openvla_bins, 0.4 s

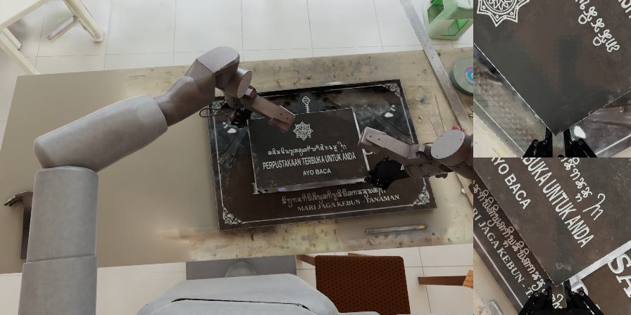R 365 52 798, -26 24 94, 47 -82 34, 14. L 27 -107 849, 16 26 95, -50 85 -15, 13. Camera 855, -2 -26 -96

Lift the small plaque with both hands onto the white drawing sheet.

139 127 133 128 128 129 2 139 128 133 129 128 127 0
